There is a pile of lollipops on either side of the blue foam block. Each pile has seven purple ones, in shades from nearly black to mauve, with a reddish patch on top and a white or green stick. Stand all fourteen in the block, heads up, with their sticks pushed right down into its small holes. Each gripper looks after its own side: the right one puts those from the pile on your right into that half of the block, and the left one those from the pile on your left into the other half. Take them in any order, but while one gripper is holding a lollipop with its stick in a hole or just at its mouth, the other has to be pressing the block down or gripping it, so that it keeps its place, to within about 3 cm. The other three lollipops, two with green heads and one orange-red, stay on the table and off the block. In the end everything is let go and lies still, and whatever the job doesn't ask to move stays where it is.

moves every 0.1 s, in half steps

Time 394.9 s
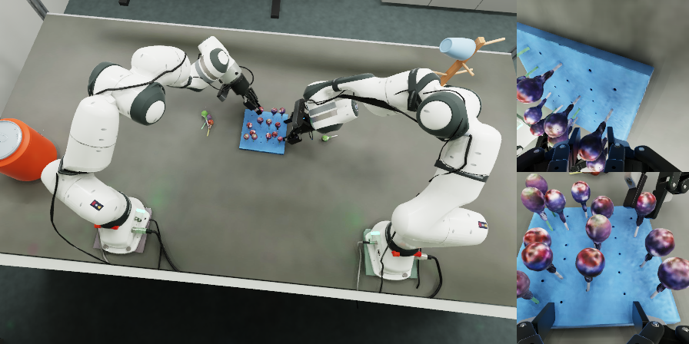C570 R526800407434574512516499599084e622668353 L502789426560566455509550586033e407678372

R509538491 L456420522
R509538491 L422418501515510509490
R509538489 L389424478530520517490
R509538489 L364440446543528526481
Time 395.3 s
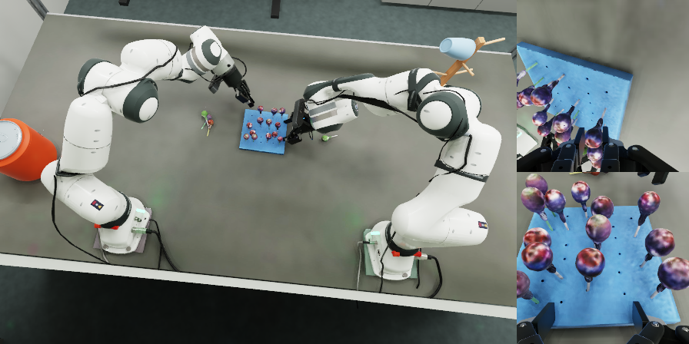C570 R526800407434574512516499599084e622668353 L491783430554573459511542590022e404671369

R509538491 L351450428551532531490
R509538491 L343466412554536535483
R509538491 L339476407554538537492
R509538489 L339494407552540537491
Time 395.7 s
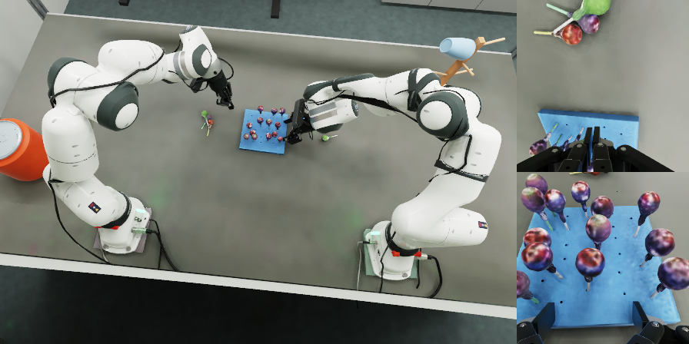C570 R526800407434574512516499599084e622668353 L469781423532591474523520595005e398655354

R509538489 L343506412548540538500
R509538491 L354516417544540536500
R509538491 L362520424538538537500
R509538489 L379524433533532533500
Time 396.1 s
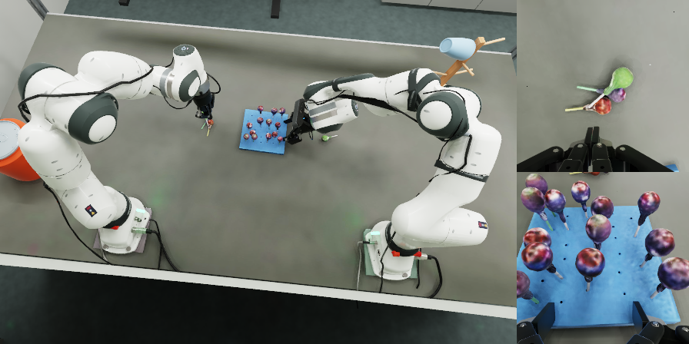C570 R526800407434574512516499599084e622668353 L445787414507599491541505591003e392646343

R509538489 L394526442529526531500
R509538489 L431530454520518520496
R509538491 L461534468513510511514
R509538489 L486520481506502503500
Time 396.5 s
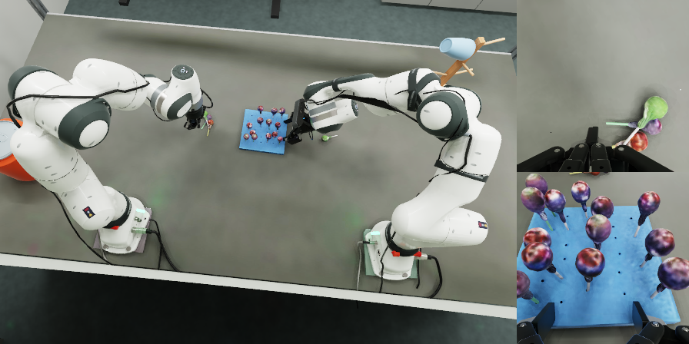C570 R526800407434574512516499599084e622668353 L434793408496600501551502586008e390644339

R509538489 L497506492
R509538489 L504496502504496502489
R509538491 L506494503504496502487
R509538489 L508494503504496500488
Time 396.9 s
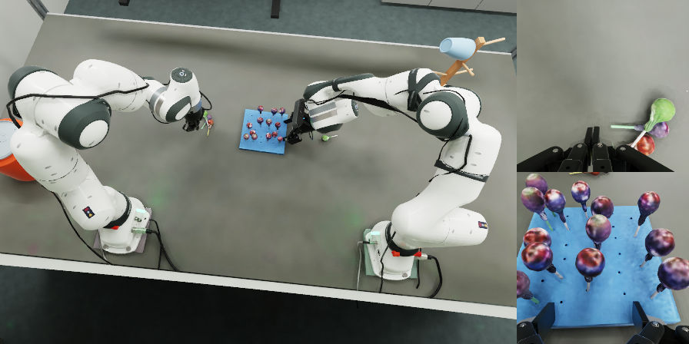C570 R526800407434574512516499599084e622668353 L433794407495600501552501586004e390644339

R509538489 L508494503
R509538491 L508494501
R509538491 L508494501
R509538489 L506494501
R509538491 L506494501
R509538489 L506494501
R509538489 L508494501
R509538489 L508494499
